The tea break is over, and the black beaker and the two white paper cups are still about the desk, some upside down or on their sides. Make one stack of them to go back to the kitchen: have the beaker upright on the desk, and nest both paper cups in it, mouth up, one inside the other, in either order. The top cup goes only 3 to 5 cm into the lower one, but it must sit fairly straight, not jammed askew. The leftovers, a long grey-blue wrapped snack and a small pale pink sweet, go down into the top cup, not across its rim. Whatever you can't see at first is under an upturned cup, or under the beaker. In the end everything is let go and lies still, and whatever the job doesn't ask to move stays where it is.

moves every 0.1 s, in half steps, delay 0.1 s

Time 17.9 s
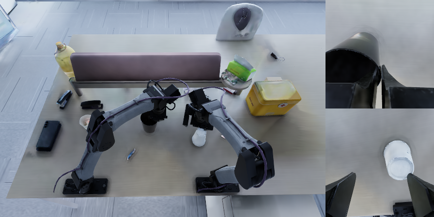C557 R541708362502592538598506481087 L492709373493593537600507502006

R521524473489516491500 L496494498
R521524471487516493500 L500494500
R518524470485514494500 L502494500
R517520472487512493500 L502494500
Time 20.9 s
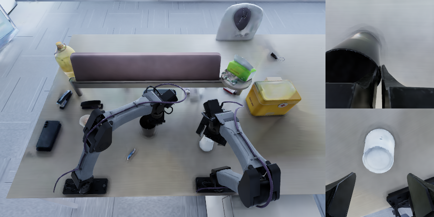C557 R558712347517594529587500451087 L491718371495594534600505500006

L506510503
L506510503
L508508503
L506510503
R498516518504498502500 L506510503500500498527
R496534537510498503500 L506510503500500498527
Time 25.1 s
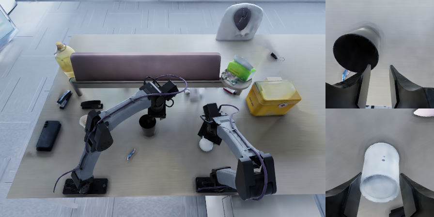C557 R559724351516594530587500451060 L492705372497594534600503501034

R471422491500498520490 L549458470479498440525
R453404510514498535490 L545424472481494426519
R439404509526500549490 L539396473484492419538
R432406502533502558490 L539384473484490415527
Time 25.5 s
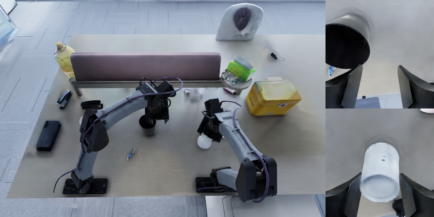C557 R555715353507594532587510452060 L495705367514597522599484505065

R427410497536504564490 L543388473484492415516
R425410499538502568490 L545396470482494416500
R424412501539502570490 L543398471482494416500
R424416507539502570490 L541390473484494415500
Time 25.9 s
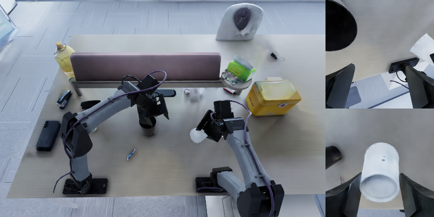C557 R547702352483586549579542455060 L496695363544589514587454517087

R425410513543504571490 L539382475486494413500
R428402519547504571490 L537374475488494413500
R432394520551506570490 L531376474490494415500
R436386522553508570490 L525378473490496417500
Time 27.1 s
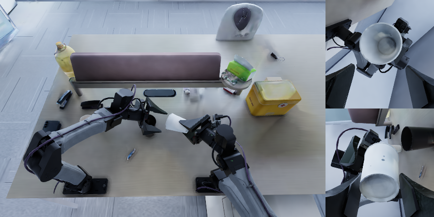C557 R520680349436519575515598487060 L500679352593537508527420553087

R503444508520506518490 L500438486515508478500
R505450507518506514490 L498442484516508480500
R502456504518504512490 L498448482516508482500
R502462502515504510490 L498450482516508484500
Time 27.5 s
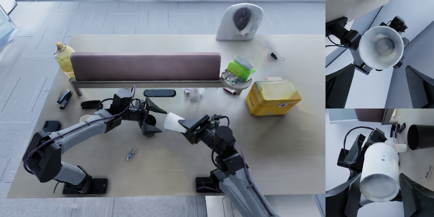C557 R519678349436515575510599490060 L500677351594534508524419554087

R502466504515504508490 L498458486514506486500
R502476502511502505490 L499472492511504491500
R500486502506500503490 L500490496505502495500
R500494500
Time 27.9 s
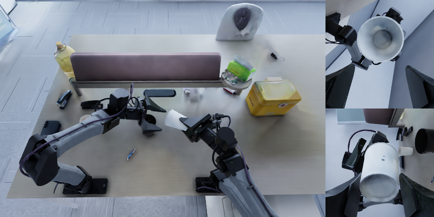C557 R520674350437508577506600495060 L500671350596527508520415548087

L500504500
hold
R498504498
R498504498
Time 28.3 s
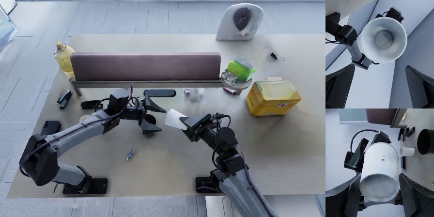C557 R520673350437506577506600497060 L500671350596526507520414547087

R498504498
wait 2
L518502514500498498500
L533504526502496498500
L544512535
L549520542
L548520545
L545518541500496500500
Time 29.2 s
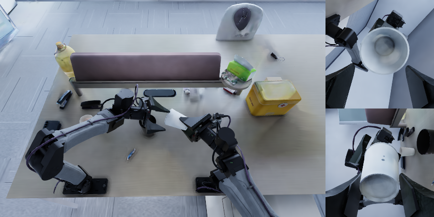C557 R520673350437506577506600496060 L505674352596526506520415548087

L536510534
L525504527
L517502520
L514500518
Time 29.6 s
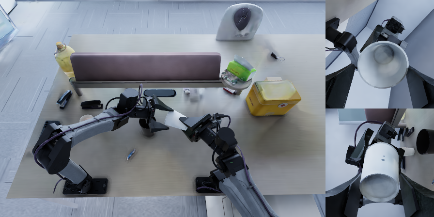C557 R520674350437507577506600496060 L508676354596526506520415548087

L514500518
L514500518
L512502515
L507502509
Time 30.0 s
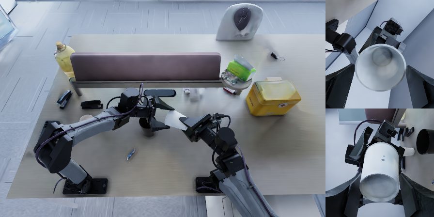C557 R520674350437507577506600496060 L509675355596526507520415548087

L503502506
hold
hold
hold
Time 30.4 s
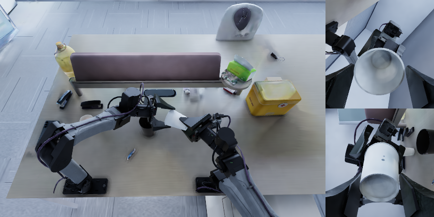C557 R520674350437507577506600496060 L510676356596526508519415548087

hold
L500500500500500500460
L500500500500500500460
L500500500500500500460
L500500500500500500460
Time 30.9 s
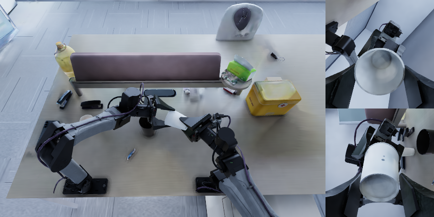C557 R520673350437507578506600496060 L510676356596526508519415548076

L500500500500500500460
hold
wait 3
R500500500500500500528
R500500500500500500528
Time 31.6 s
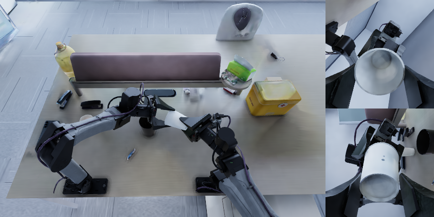C557 R520673350437507578506600496060 L510676356596526508519415548076

R500500500500500500525
hold
hold
hold
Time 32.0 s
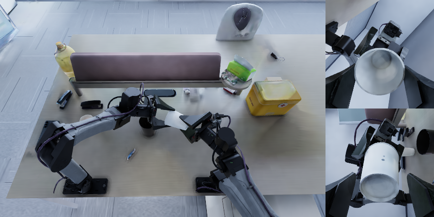C557 R520674350437507578506600496086 L510676356596526508519415548076

hold
R495510489494494497500 L499502492500504500490
R487522477489486495500 L496504486500508502490
R498520464489482495500 L476524501499504510490
R508514451492478497500 L456544515500500518490
R524502447496482498500 L453550514506500530490
R534494446500484500500 L455548509513500539490
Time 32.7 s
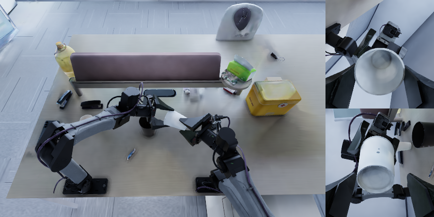C557 R522676346434510575506599492086 L507679359595531510523415547076

R536504447501486492500 L466538498522504546490
R536514451502488486500 L464534500531504553490
R543528469499496474494 L462534501535504558490
R548536484496502464494 L460536499536504562490
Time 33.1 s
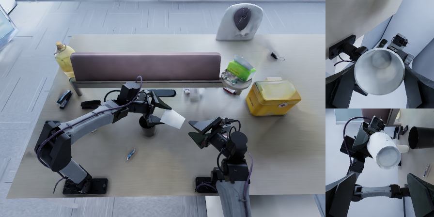C557 R531676344438511578510599494085 L505679362589543515536414536076

R548546496496502448485 L459540495536506566490
R547558506494498434489 L455546497536504568490
R547566506493492424482 L454550500537504570490
R551568508494492420488 L452554502535502570490
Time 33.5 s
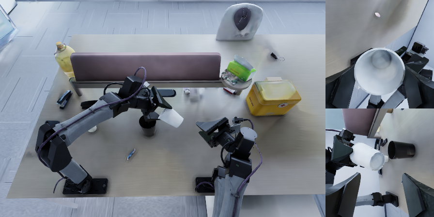C557 R540681347448526582533594492068 L503677364577558526556419516076

R558568509492492418480 L450552504535502572490
R557568507488490419487 L448548506537502572490
R557564507484484421492 L448542506537502570490
R555560505483480424500 L448538506537500570490
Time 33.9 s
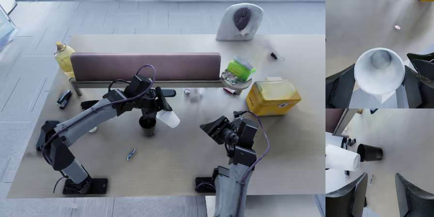C557 R548689350459546579565575490046 L501679365560569539575434500076

R555558503479476426500 L452534506534500566490
R553554502479472428500 L456530503534502564490
R551552502478468430500 L465530496527504553490
R550548500476464432500 L471528491520504546490
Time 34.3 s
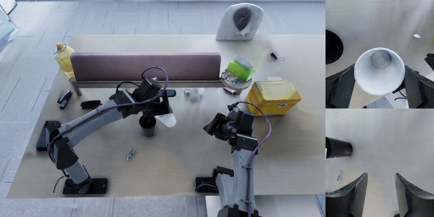C557 R555696353469565570587549494046 L501680366544573552588455488076

R550546500474460435500 L471526493510502535490
R550542498474458437500 L469522496505500528490
R548542496472456439500 L466520498501500522490
R548540494471454441500 L467520496498500518490
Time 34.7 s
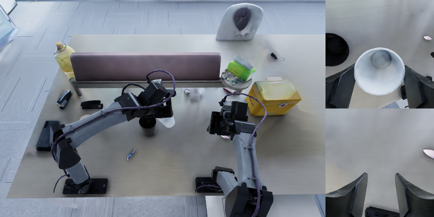C557 R561704356479580556597521507046 L501681365538573557592465484076

R548538494469450445500 L471520493498502516490
R548536494466448448500 L471518493498500516490
R545536493464446450500 L473518493498500514490
R543534491462444452500 L479514494497500510490
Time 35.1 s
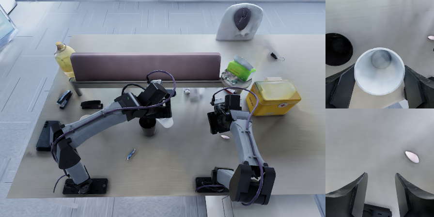C557 R566710359488591541596500528046 L499682365535574557593468483076

R545532489460442454500 L487510495499500506490
R547530488459442457500 L492506497
R547530488459440459500 L496504498
R545530487457440461500 L496504498
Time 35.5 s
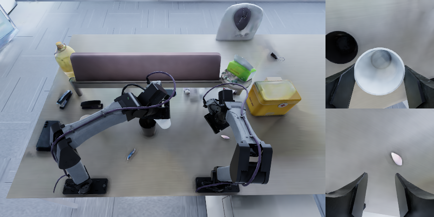C557 R571716362499597526584487553046 L498683365533576557594472483076

R545528487453438461500 L498504498
R545526489451438462500
R543524489451440464500
R542524485452442466500 L502494500
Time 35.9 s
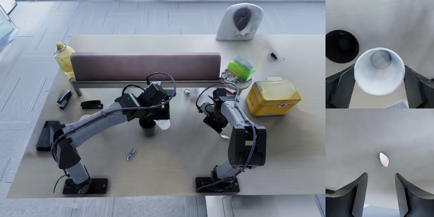C557 R576722365510599511564485576046 L497684365532576556595473483076

R534524480452450471500 L502494500
R527524477455456477500 L502494500
R519514474462470482500 L500494502
R515502472470480487500 L502494502
